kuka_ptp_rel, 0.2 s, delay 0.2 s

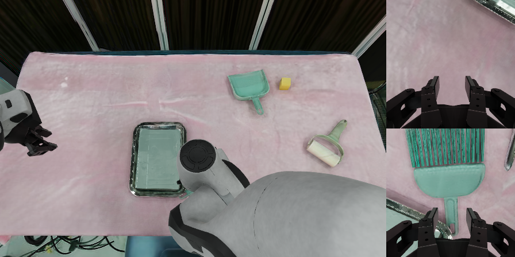R joints 18 11 16 -152 -9 162 59, 344 -5 51, 1 0 -100, -89 -46 -1, 41. L joints 15 -2 9 -143 -17 142 49, 439 420 171, 11 -15 -98, -83 -55 -1, 39. Camera 204 -6 833, 39 2 -92, 3 -100 -1

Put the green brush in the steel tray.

L: PTP_REL {A1 -0.04, A2 -0.17, A3 -0.08, A4 -0.19, A5 0.23, A6 0.21, A7 -0.26}
L: GRIP(38.7)
